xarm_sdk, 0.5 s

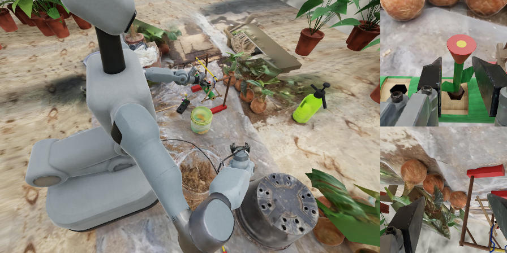R 506 -200 312, 50 62 -60, -86 46 -24, 59. L 600 416 242, 83 9 -55, 10 -99 0, 28. Camera 61 -565 1149, 21 56 -80, 94 -35 0
right.set_servo_cartesian([506.4, -200.2, 312.4, -158.2, 49.6, -101.0])
right.set_gripper_position(494)
left.set_servo_cartesian([600.4, 415.6, 242.0, -179.6, -56.9, 5.4])
left.set_gripper_position(231)

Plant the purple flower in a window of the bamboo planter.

right.set_servo_cartesian([506.2, -200.1, 312.5, -158.3, 49.6, -101.2])
right.set_gripper_position(503)
left.set_servo_cartesian([537.0, 418.3, 246.0, -194.6, -66.9, 23.6])
left.set_gripper_position(307)
